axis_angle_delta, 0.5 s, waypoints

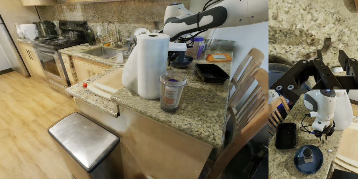R 801 -79 54, 16 -14 -98, 64 77 0, 37. Camera 261 574 377, 69 -49 -53, -59 -80 -2

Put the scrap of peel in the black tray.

position: 0.0 -0.2 0.1; rotation: -0.26 -0.39 0.88 1.2; gripper: 3.7
